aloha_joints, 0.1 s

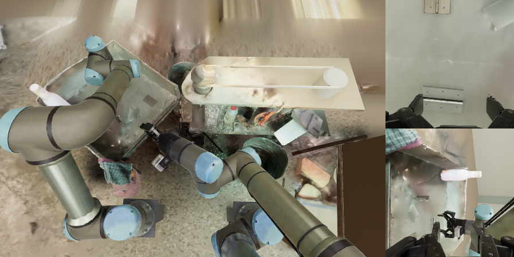R joints 118 -101 140 -191 -66 78, 319 182 792, 52 74 -43, 24 35 90, 46. L joints 93 -53 84 -122 -91 -53, 683 429 524, 0 -1 -100, -83 55 -1, 88. Camera 77 0 1461, 35 2 -94, 2 -100 -1
[1.629, -0.931, 1.467, -2.121, -1.580, -0.918, 1.00, 2.059, -1.755, 2.436, -3.340, -1.153, 1.360, 0.52]

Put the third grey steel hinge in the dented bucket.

[1.628, -0.865, 1.408, -2.128, -1.581, -0.822, 1.00, 2.059, -1.755, 2.436, -3.340, -1.153, 1.360, 0.52]
